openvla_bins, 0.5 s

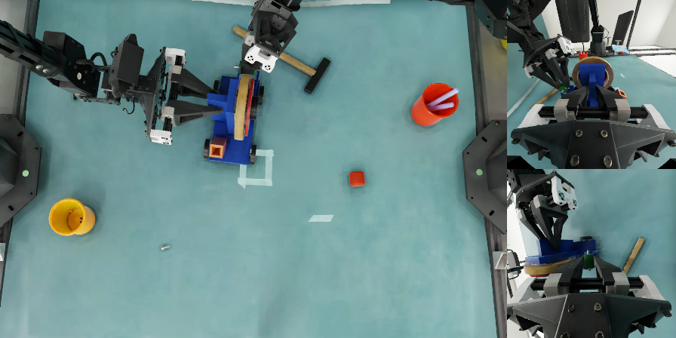R -9 -178 771, -46 53 71, 17 -74 66, 20. L -64 -107 732, 98 15 10, -13 97 -21, 12. Camera 782, 1 -21 -98

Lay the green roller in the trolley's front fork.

126 129 133 130 121 129 1 128 128 128 128 128 127 0
